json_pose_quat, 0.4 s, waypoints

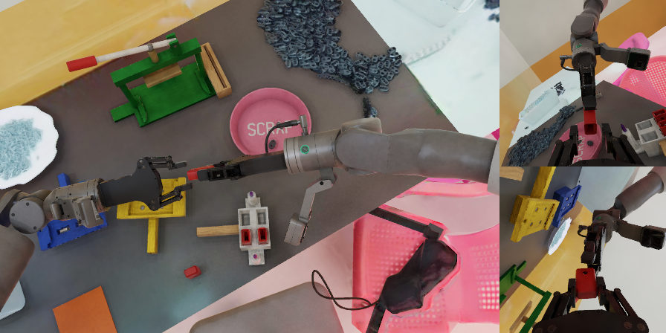R 411 -21 178, 25 93 -27, -41 35 84, 26. L 421 20 173, -12 -99 4, -88 9 -46, 31. Camera 168 -52 855, 32 -5 -95, -32 -95 -6
{"right": {"position": [0.411, -0.021, 0.178], "rotation": [0.229, -0.098, 0.790, 0.561], "gripper": 0.026}, "left": {"position": [0.421, 0.020, 0.173], "rotation": [0.410, 0.323, -0.612, 0.594], "gripper": 0.031}}

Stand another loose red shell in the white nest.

{"right": {"gripper": 0.000}, "left": {"position": [0.418, 0.003, 0.175], "rotation": [0.410, 0.323, -0.613, 0.593], "gripper": 0.032}}
